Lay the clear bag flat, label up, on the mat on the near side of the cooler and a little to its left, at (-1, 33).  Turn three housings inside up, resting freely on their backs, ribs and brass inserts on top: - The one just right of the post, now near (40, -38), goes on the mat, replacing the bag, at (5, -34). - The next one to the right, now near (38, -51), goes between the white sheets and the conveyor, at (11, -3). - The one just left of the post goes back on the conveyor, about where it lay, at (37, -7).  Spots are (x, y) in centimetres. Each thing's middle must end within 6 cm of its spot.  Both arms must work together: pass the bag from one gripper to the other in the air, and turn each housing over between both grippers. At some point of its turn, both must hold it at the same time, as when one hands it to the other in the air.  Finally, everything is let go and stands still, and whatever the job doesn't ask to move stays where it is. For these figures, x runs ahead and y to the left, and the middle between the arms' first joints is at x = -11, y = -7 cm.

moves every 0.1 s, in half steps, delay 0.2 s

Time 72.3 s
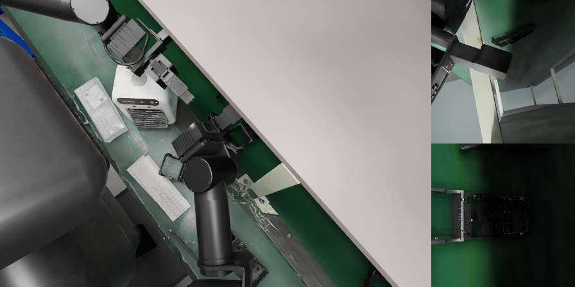C575 R509686311548582531554500416107e495641210 L484634313571517432497404472106e369591356

done
